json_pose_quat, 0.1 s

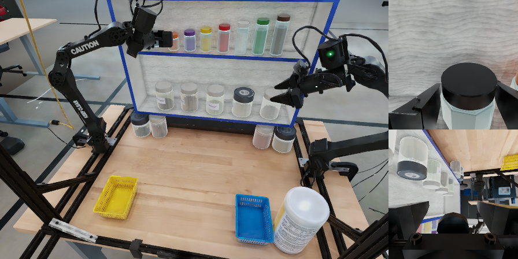R 58 -252 349, 23 83 -50, -96 27 0, 80. L 254 216 456, 98 -1 -21, -1 -100 0, 47. Camera -604 -89 740, 74 14 -66, 16 -99 -2
{"right": {"position": [0.058, -0.252, 0.349], "rotation": [0.398, -0.523, 0.690, 0.302], "gripper": 0.080}, "left": {"position": [0.254, 0.216, 0.456], "rotation": [0.003, 0.777, -0.001, 0.630], "gripper": 0.047}}

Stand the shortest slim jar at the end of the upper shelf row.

{"right": {"position": [0.059, -0.249, 0.346], "rotation": [0.392, -0.526, 0.693, 0.300]}, "left": {"position": [0.263, 0.215, 0.447], "rotation": [0.004, 0.776, -0.002, 0.630], "gripper": 0.027}}
